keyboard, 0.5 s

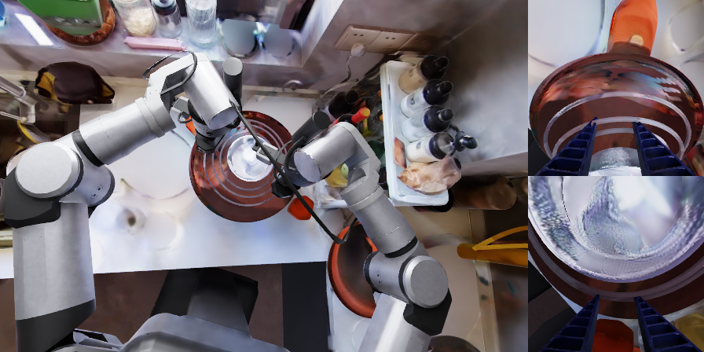R 179 746 83, -17 98 -9, 55 17 82, 45. L 14 744 193, 7 100 -5, 54 0 84, 46. Camera 910, 18 97 13, 98 -18 0

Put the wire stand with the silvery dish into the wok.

R> a1 f18 w1 x1 L> a1 f17 w1 x1
